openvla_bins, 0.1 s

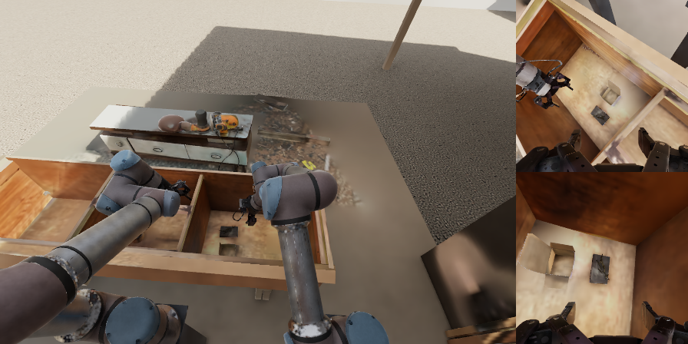R -59 230 1197, -34 48 81, -8 -87 49, 87. L -313 137 912, 32 56 76, -73 66 -18, 78. Camera 1329, 3 -66 -75

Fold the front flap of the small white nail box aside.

done
